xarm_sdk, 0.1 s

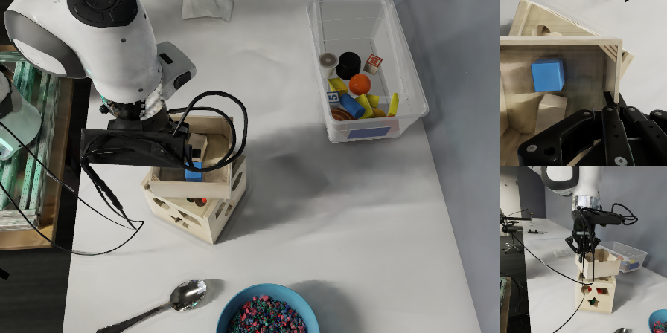R 397 -247 193, -2 3 -100, -99 10 2, 5. Camera 530 -640 884, 3 46 -89, 100 -7 0
arm.set_servo_cartesian([397.1, -247.2, 192.8, 178.7, 1.6, -95.8])
arm.set_gripper_position(50)

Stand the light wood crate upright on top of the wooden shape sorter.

arm.set_servo_cartesian([395.3, -254.8, 190.2, 179.9, 0.1, -95.7])
arm.set_gripper_position(4)
